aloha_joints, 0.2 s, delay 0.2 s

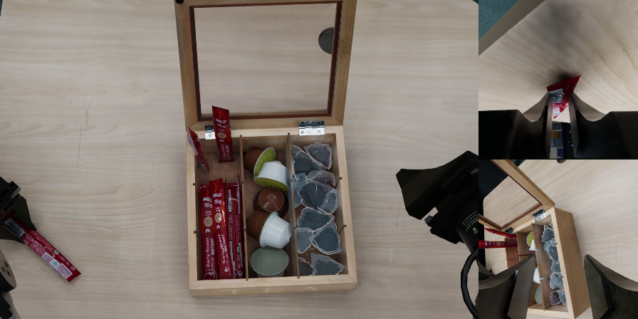R joints -4 58 37 -9 -17 35, 320 -179 182, 84 25 -48, -13 -77 -62, 55. L joints 32 128 90 -66 6 -19, 284 374 11, -16 -22 -96, 79 -62 1, 18. Camera 48 45 1058, 32 1 -95, 3 -100 0
[0.558, 2.229, 1.563, -1.160, 0.102, -0.331, 0.21, -0.063, 1.019, 0.647, -0.155, -0.303, 0.616, 0.64]

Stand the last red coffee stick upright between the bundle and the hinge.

[0.544, 2.149, 1.599, -1.251, 0.094, -0.333, 0.17, -0.063, 1.019, 0.647, -0.155, -0.303, 0.616, 0.65]
